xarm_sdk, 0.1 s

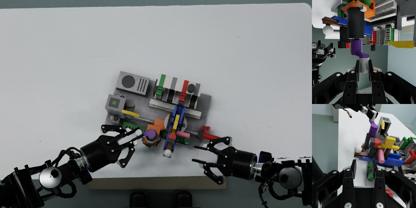R 269 -95 133, 26 87 -42, 96 -20 19, 35. L 326 79 171, 47 -84 -26, 87 49 0, 19. Camera 186 27 1243, 21 0 -98, -1 -100 0
right.set_servo_cartesian([269.2, -95.2, 132.9, 156.0, -62.5, 99.9])
right.set_gripper_position(341)
left.set_servo_cartesian([325.8, 78.6, 170.9, 179.3, 75.2, 118.5])
left.set_gripper_position(182)

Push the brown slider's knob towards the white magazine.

right.set_servo_cartesian([258.2, -70.6, 120.0, 166.1, -70.3, 83.1])
right.set_gripper_position(343)
left.set_servo_cartesian([325.8, 78.4, 171.1, 179.3, 75.3, 118.5])
left.set_gripper_position(0)
